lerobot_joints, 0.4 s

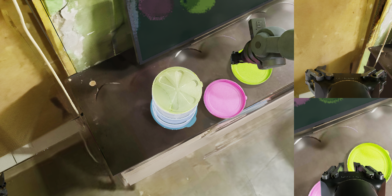R joints 34 30 -122 86 136 -13 22, 476 -496 60, 33 -12 -94, -34 -94 0, 26. L joints 116 -43 -60 -125 -50 33 5, 419 346 228, 78 -21 -58, -26 -97 0, 102. Camera 108 32 1093, 34 -17 -92, -44 -90 0
{"right_j1.pos": 33.8, "right_j2.pos": 30.0, "right_j3.pos": -121.5, "right_j4.pos": 85.9, "right_j5.pos": 136.0, "right_j6.pos": -12.6, "right_j7.pos": 21.6, "right_grip.pos": 25, "left_j1.pos": 115.8, "left_j2.pos": -42.9, "left_j3.pos": -59.8, "left_j4.pos": -125.5, "left_j5.pos": -50.3, "left_j6.pos": 33.2, "left_j7.pos": 4.6, "left_grip.pos": 100}

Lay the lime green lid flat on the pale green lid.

{"right_j1.pos": 31.1, "right_j2.pos": 31.2, "right_j3.pos": -120.9, "right_j4.pos": 84.4, "right_j5.pos": 136.4, "right_j6.pos": -11.3, "right_j7.pos": 20.5, "right_grip.pos": 26, "left_j1.pos": 115.8, "left_j2.pos": -42.9, "left_j3.pos": -59.8, "left_j4.pos": -125.5, "left_j5.pos": -50.3, "left_j6.pos": 33.2, "left_j7.pos": 4.6, "left_grip.pos": 100}
